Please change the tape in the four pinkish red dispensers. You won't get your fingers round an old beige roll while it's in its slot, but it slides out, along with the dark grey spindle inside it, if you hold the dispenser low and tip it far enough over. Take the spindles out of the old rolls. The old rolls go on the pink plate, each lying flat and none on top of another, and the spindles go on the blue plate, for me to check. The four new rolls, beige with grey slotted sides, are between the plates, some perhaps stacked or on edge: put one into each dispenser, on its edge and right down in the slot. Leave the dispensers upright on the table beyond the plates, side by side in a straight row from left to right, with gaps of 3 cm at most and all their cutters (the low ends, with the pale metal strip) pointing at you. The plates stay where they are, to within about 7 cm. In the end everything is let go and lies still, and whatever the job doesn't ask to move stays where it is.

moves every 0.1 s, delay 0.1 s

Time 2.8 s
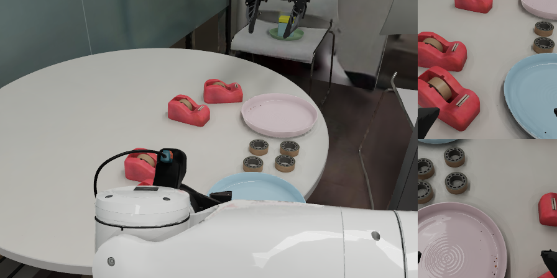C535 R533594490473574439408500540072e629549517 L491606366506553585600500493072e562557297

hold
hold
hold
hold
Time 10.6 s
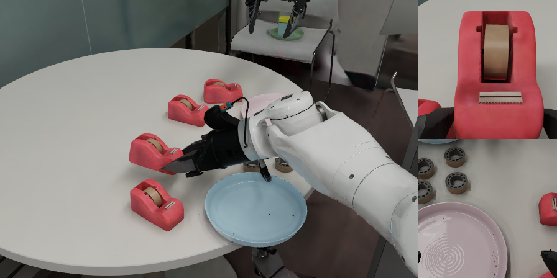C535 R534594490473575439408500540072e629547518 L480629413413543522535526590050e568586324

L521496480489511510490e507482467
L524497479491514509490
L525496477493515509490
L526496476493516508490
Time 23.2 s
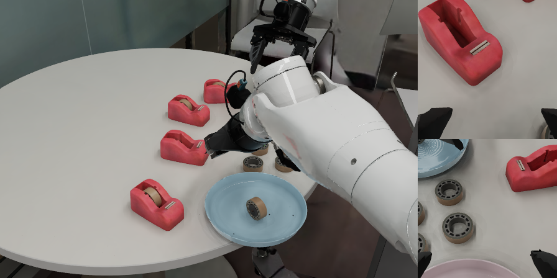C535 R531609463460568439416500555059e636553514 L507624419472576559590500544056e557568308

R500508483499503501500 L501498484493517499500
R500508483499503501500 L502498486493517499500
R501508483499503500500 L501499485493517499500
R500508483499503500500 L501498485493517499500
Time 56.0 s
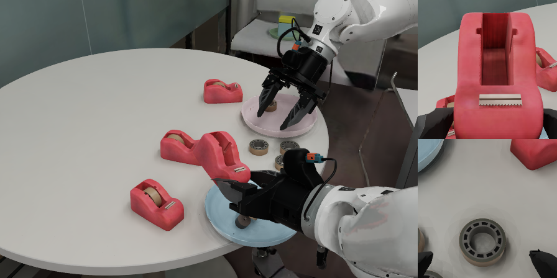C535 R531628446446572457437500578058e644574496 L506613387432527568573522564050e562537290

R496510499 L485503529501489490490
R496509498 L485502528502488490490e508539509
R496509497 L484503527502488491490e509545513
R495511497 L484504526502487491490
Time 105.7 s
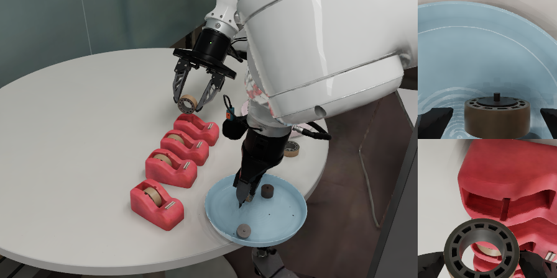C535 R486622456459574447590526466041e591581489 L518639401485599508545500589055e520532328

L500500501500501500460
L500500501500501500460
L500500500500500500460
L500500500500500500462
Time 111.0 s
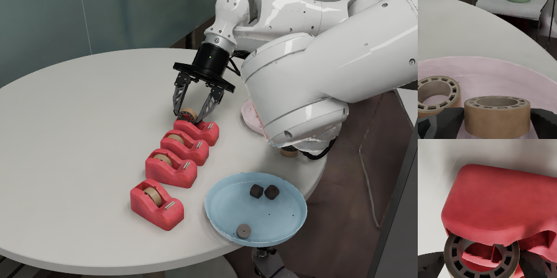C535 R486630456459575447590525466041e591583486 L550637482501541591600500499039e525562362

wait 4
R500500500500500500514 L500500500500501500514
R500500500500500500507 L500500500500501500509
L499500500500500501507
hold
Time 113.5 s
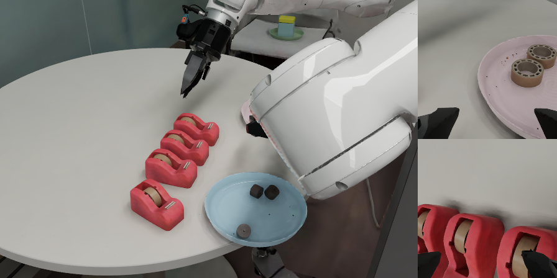C535 R483615457455573449494555583048e592566504 L528625445474545585596500529047e526550326

R513506503535437538500e493448527 L481500472499492499500
R533511500528443529500e503460523 L481501471498491499500
R551516498520452517500e512471520 L481500471498491499500
R556517498511467507500e518483515 L481500471499492499500
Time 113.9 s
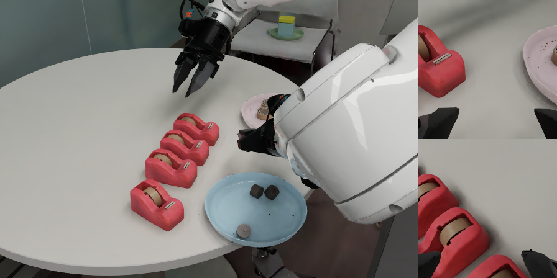C535 R490617456460573444432518571048e592555511 L520625433465547581592500540047e530547316

R542510497503482503500 L480500471499492500500e515495478
R535505494500486503500 L481501471499492500500e516496479
R535507494500487502500 L482501472499492499500
R535507494499486503500 L481500472499492499500
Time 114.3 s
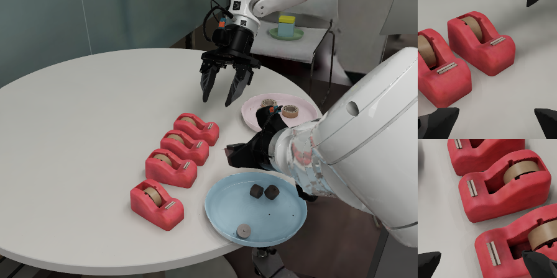C535 R506621455471573438416513553048e599551515 L512626421456549575586500551047e536544309

R535506495499486503500 L481500472499492499500
R535507496499487503500 L480500472499492499500
R535506494498487504500 L480499472499492499500
R536507495498487503500 L480499472499492500500
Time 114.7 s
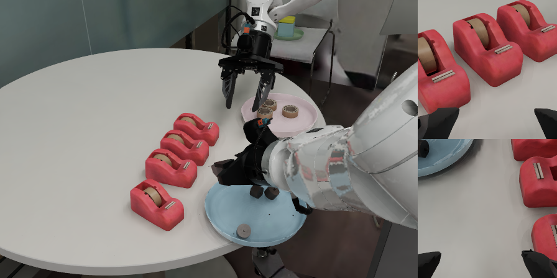C535 R520623452481570431406508534048e605549517 L504626409448551569580500560047e540540303

R536507495498486503500 L480499472499492500500
R535506495497486504500 L480500471499492499500e515495487
R535506495497487504500e515503501 L479500471499492499500e515495488
R521504497499493502500e511504500 L488501481499495500500
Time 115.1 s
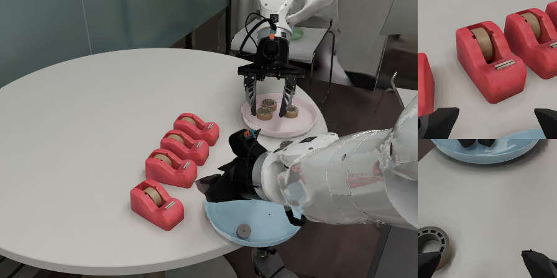C535 R535626450492567426401503514048e609549518 L496626398441552562572500569047e545538299

R511501498499497501500 L489501484499496500500
R509500499499496502500 L488501482500495499500
R511502499499496501500 L486500481500494500500
R507501499 L492499489499497500500
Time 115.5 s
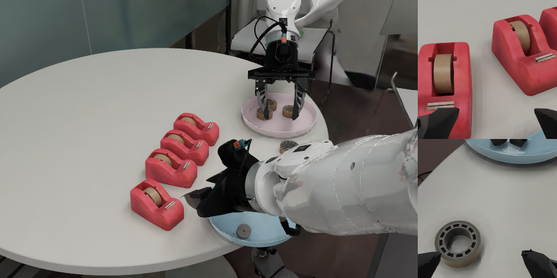C535 R539627449495565425400502509048e612550518 L492626392438553558568499573047e547536297

R506501500499498501500 L493500491499498500500
R506500499 L492499490500497500500
R506501500500498501500 L492499490500497500500
R505500500 L494499492
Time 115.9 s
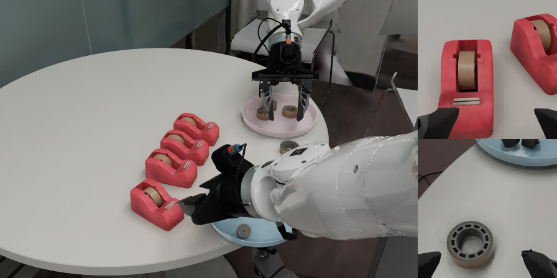C535 R541627449496565424400501506048e613550518 L490626388436554555565500576047e548536296

R505500500 L494499493500498500500
R505501500499498500500 L494500492
R504501499 L494499492500498500500
R503501500 L494500492499497500500
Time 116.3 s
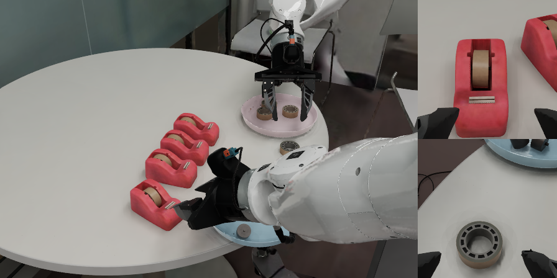C535 R543627449497564423400500504048e613549518 L488626386436554554564499577047e549535295

L496499496
L498499499
hold
hold
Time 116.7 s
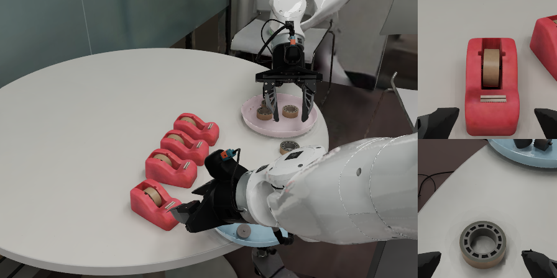C535 R544627449498564423400501504048e613550518 L487626385435555552563500578047e549535296

hold
R499511494500499501510 L495510503499500498525
R499520489500499501510 L491520507498500497525
R501515490500500499506 L492514506498500498513
R500513493 L493512504
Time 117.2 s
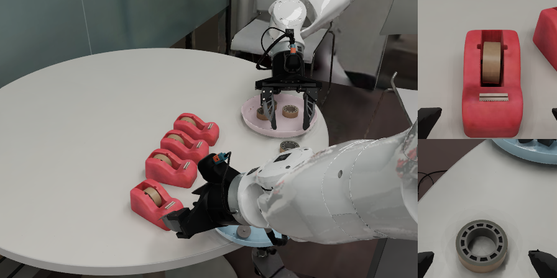C535 R544632446498564423400500503057e611552517 L485631387436558551563500578071e546537298

R498514492 L492513504
R500514491 L493513505499500499500
R499509494 L496509502
R499507495 L496507503
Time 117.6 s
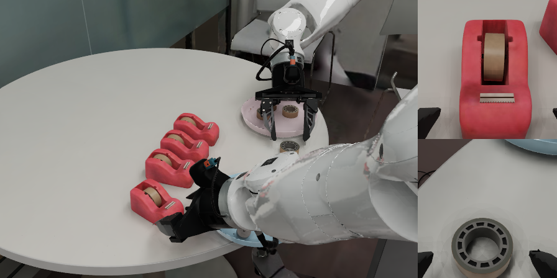C535 R543637443498564424400500503057e610555516 L482635388437559550562500578071e542540301

R499506495 L496507503
R500506495 L497507503
R499506495 L497506503
R499507495 L497506503
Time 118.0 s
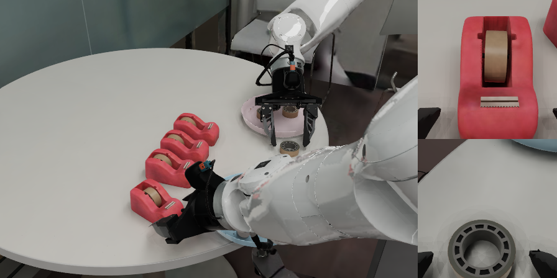C535 R543639441498564424400500503057e609556515 L480638389437559550562500578071e541542303

R499507495 L497506503
R500504497 L498505502
R500502499 L500503501
R499501499
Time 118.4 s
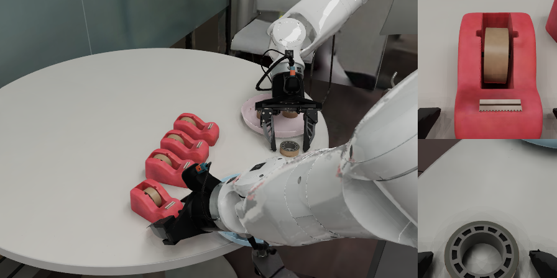C535 R543641440498564423400500503057e608557514 L479639390437559550562500578071e540543304

hold
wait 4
L500500500500500500460
L500500500500500500460
L500500500500500500460
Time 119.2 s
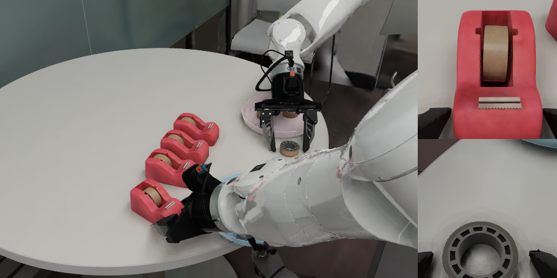C535 R543641439498564423400500503058e608558514 L480639390437559551562500578050e540543304

L500500500500500500460
L500500500500500500460
L500500500500500500460
L501484500500501501490
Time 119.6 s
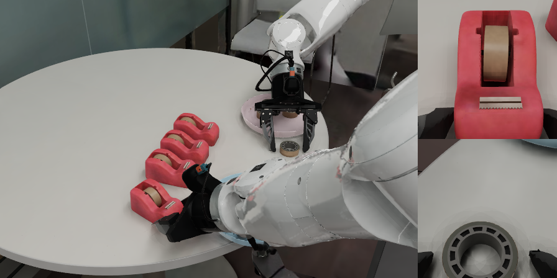C535 R543641439498564423400500503058e608558514 L480639390437559551562500578050e541542303

L503468500500502502490
L510469500499506509490
L518480500498511514490
L526492496496511513490
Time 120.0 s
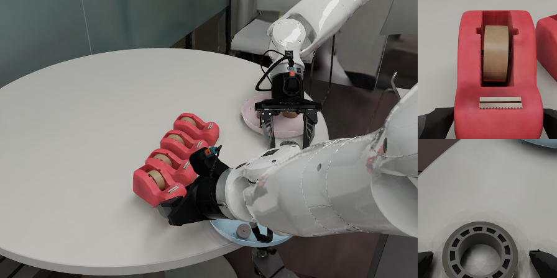C535 R543641439498564423400500503058e608558514 L484629391436552556569509571050e544538299

L525494494496510514490
L526494497497511515490
L525496495496510515490
L525496495496509515490
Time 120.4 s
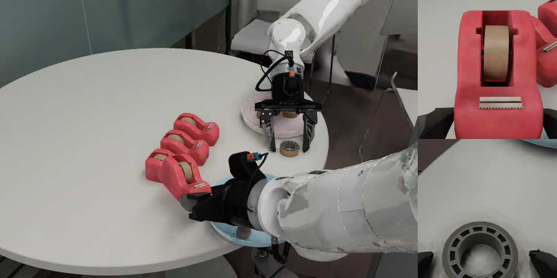C535 R543641439498564423400500503058e608558514 L494626389435540564575530558050e548538297

L525495495496508515490
L515498496498504508490
L513498497499504507490
L514494498498505511490
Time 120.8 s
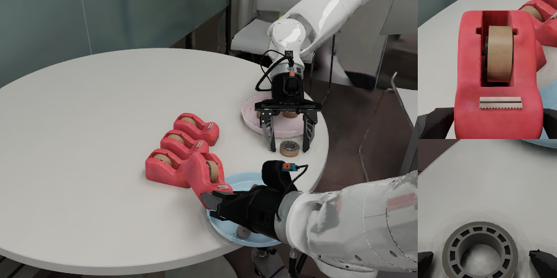C535 R543641439498564423400500503058e608558514 L501624389435531569574545550050e550538296

L515498496497504510490e507504497
L508499497498502505490e506503497
L504498496499501504490
L505496498499502506490
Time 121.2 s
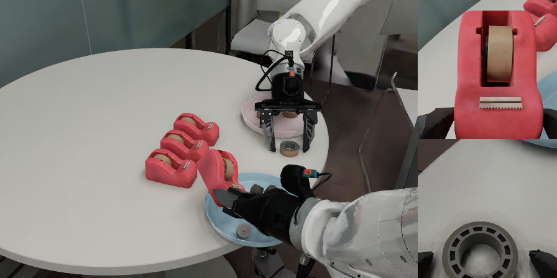C535 R543641439498564423400500503058e608558514 L506623388435527571572553545050e551539295

L507498497499502506490
L507498498499502505490
L507499499499502505490
L507498499499501505490
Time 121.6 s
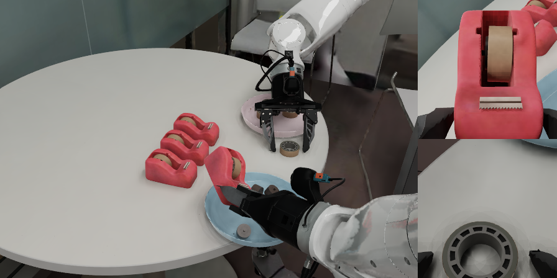C535 R543641439498564423400500503058e608558514 L509622387436522573568560541050e551540295

L506499498499501504490
L503499499486505517490
L500500500473509531490
L499497500471510535490
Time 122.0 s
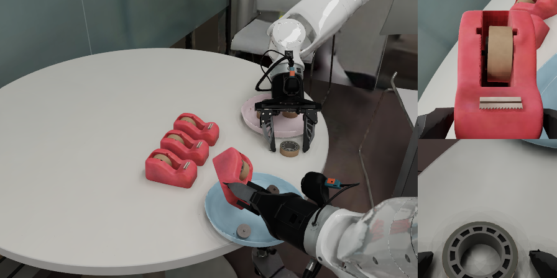C535 R543641439498564423400500503058e608558514 L511623387436522574552583520050e551540295

L499496501471509536490
L499498501470509536490
L501498502470510534490e503501499
L500498501470510535490e503501498
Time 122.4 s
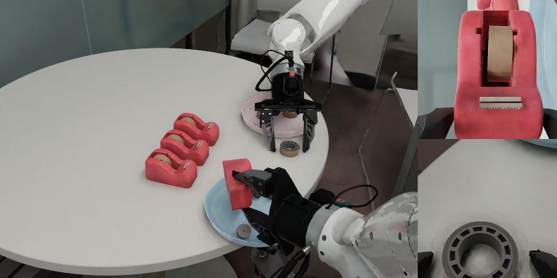C535 R543641439498564423400500503058e608558514 L510623387436521574507597478050e551541296

L498497499470509535490
L499499500470509535490
L499498501470510535490
L499498500483506520490
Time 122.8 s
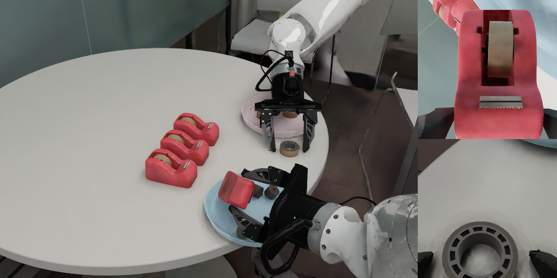C535 R543641439498564423400500503058e608558514 L511623387436522574452563440050e550541296

L498497499494502509490e503500498
L499498500e505501498
hold
hold
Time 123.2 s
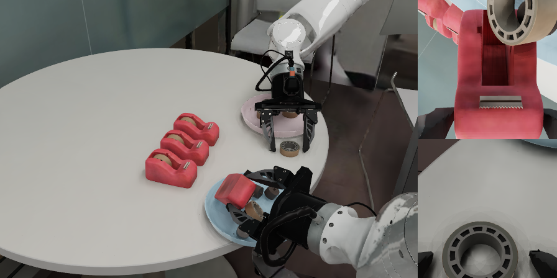C535 R543641439498564423400500503058e608558514 L510622387436521574446556437050e550541296

hold
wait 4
L498489499505498494490
L496478498510496488490
L496481500523493476490
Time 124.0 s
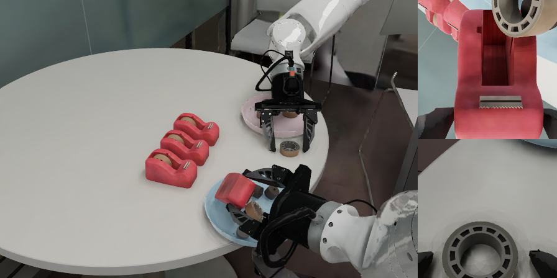C535 R543641439498564423400500503058e608558514 L510619386436522573454565440050e552539295

L499492502533490464490
L500497501538488458490
L499496500540487457490
L499496500539487458490
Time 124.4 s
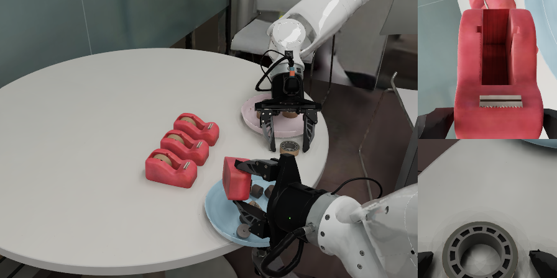C535 R543641439498564423400500503058e608558514 L509617386436521574510598481050e555536293

L499498500535488460490
L500499500535489461490
L500498501535489462490
L500500500534489461490e506503498
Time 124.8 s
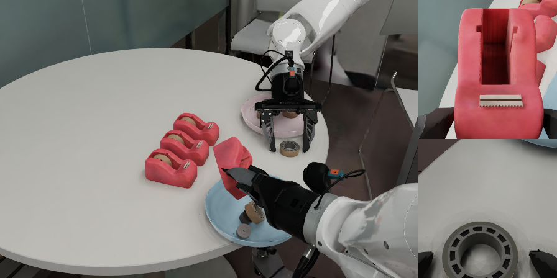C535 R543641439498564423400500503058e608558514 L509616386435521573562570536050e556536292

L501500502535490461490e506504498
L500499500535489461490
L501500501535489461490
L501499502520494479490
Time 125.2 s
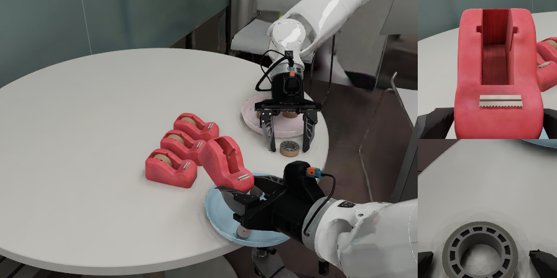C535 R543641439498564423400500503058e608558514 L509617386435521573574497567050e557537292

L501499502505500496490
L501499502
L501499502
L501499502
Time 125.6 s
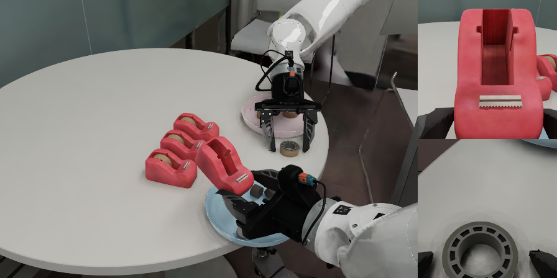C535 R543641439498564423400500503058e608558514 L509617386435521574574491567050e556538292

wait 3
L494502502499498499490e498502501
L476508505497491497490e494509505
L458513509495484495490e487517510
L449515514493481493490e482523516
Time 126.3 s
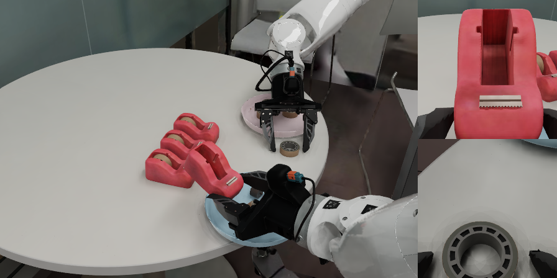C535 R543641439498564423400500503058e608558514 L500621387428528563564491577050e553541295

L450515517491480490490e479525520
L458511520490481488490e478525524
L471506523490484488490e478523526
L483500524492489490490e481519525
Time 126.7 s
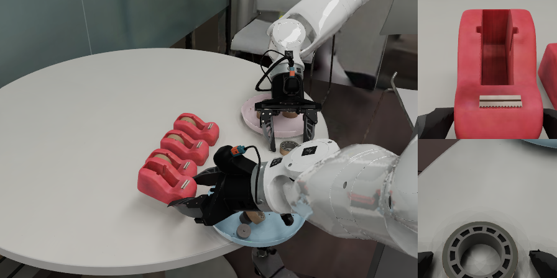C535 R543641439498564423400500503058e608558514 L483629393421550535538497592050e545551303

L492497521493494492490e485513520
L496497512495497495490e491507513
L498496506e496503505
L499498501
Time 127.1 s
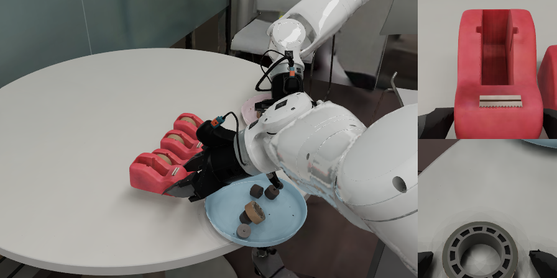C535 R543641439498564423400500503058e608558514 L481628399424559526533500594050e541555309

hold
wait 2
L497509500
L495517500
L495519499
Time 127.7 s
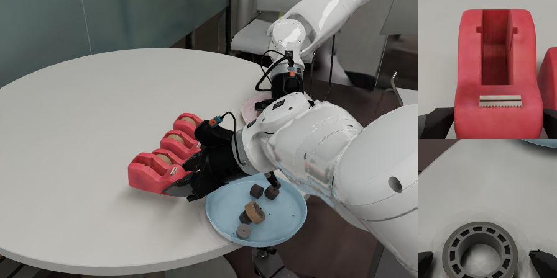C535 R543641439498564423400500503058e608558514 L480631400423559527533500595050e540556310

L497514499
L499511499
L500511499
L501510499
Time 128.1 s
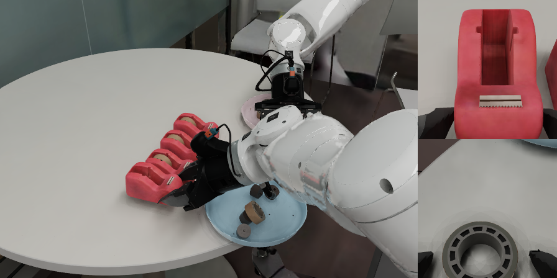C535 R543641439498564423400500503058e608558514 L479635400423559526533500595050e540558312

L501509499
L501509499
L501510499
L501508500
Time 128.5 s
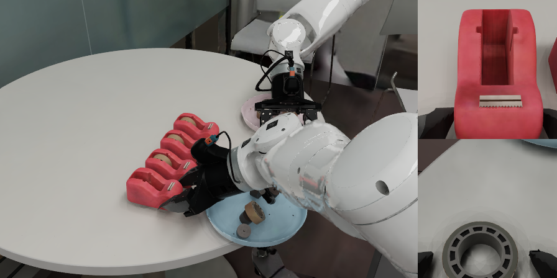C535 R543641439498564423400500503058e608558514 L479638400423559526532500595050e540560313

L501505500
L501502500
L501502499
L501502499
L501502499
hold
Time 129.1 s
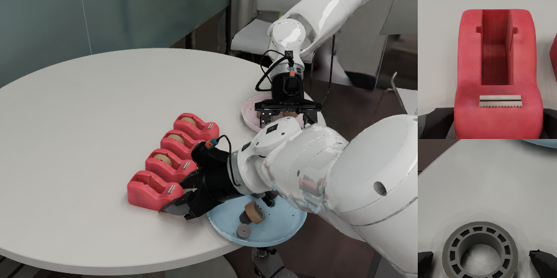C535 R543641439498564423400500503058e608558514 L479640400423559526533500595050e540560313

hold
hold
L500500500500499500514
L500500500500499500506
hold
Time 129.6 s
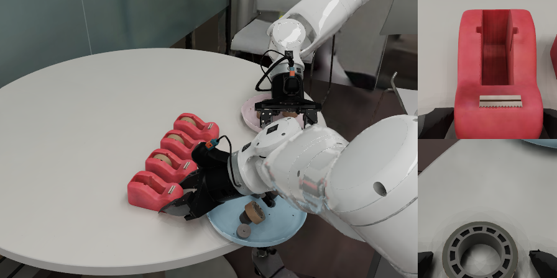C535 R543641439498564423400500503058e608558514 L479640400423559526532500595057e540560314

hold
hold
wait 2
L508488497
L517476494
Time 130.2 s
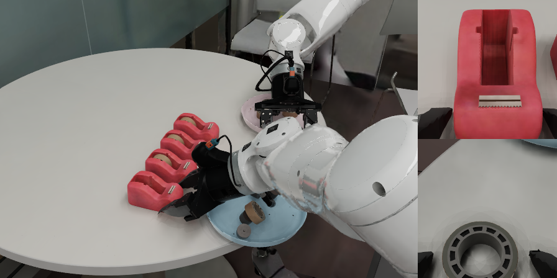C535 R543641439498564423400500503058e608558514 L480639399423559526532500595056e541559313

L519467495500504499500
L518464497500508498500
L513475499499513497500
L511488501498517495500
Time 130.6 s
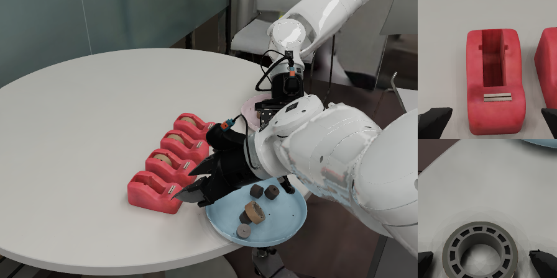C535 R543641439498564423400500503058e608558514 L488627397429562533542500591056e544550304

L509494497496518495500
L508495497496518496500
L508496497496518496500
L507497497496517496500
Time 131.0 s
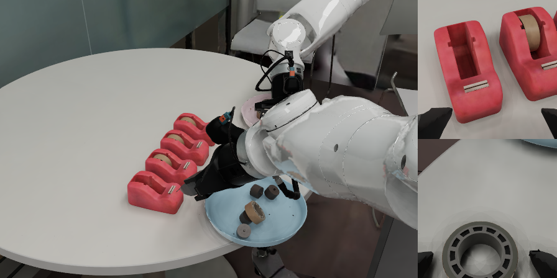C535 R543641439498564423400500503058e608558514 L493625397445569547566501575056e547541298

L506497496496517496500
L506497496495517496500
L505496495495517497500
L505496497495518498500
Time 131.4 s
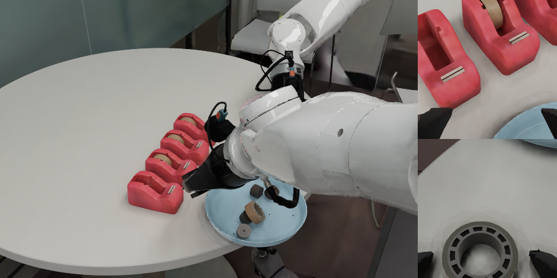C535 R543641439498564423400500503058e608558514 L497625396464575555583500555056e548536296

L505497495494517498500
L505496496495517498500
L505496496495517499500
L505497496494517499500
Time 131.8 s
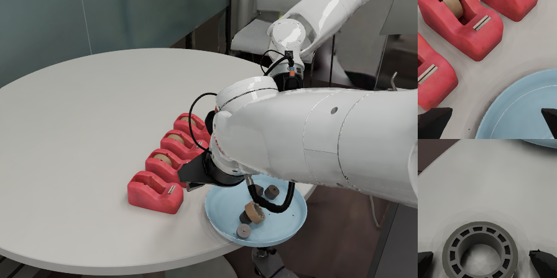C535 R543641439498564423400500503058e608558514 L500624394481581556595501531056e547535296

L507497498494517499500
L507497498494517499500
L507498498494518499500
L507498498494518500500
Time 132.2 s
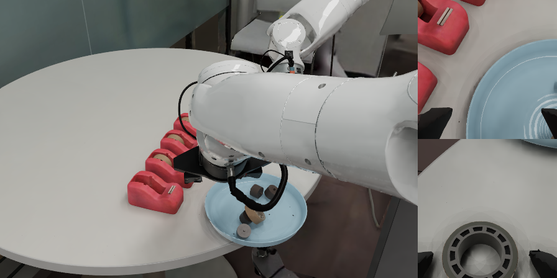C535 R543641439498564423400500503058e608558514 L504623394497586551600501504056e544534299

L507497497493517501500
L508497498494518501500
L508497498494518501500
L507498497494517501500
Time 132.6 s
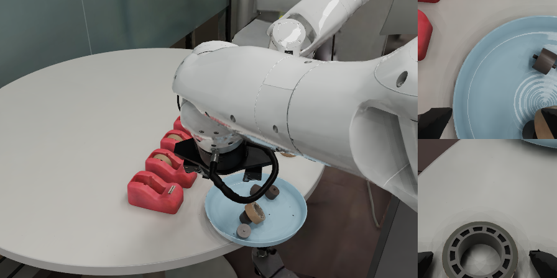C535 R543641439498564423400500503058e608558514 L508622392509591542597501478056e540534302

L507498498494518502500
L508498497494518502500
L509497498494518503500
L508497497494518503500
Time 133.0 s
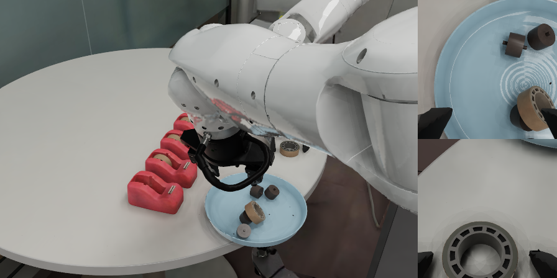C535 R543641439498564423400500503058e608558514 L511622391515594530588501453056e535533306

L510497498495518503500
L509498498495518504500
L506499499497511502500
L505498499498509502500
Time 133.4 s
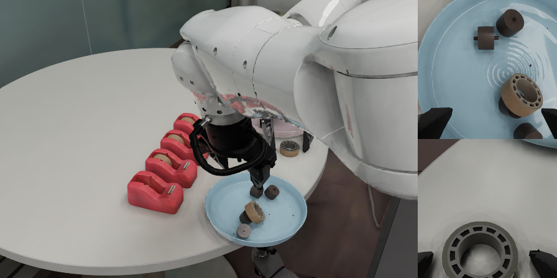C535 R543641439498564423400500503058e608558514 L514621391517596521575501434056e532532309

L506498497497512503500
L507498499497512502500
L506498498497512502500
L507498497496514503500
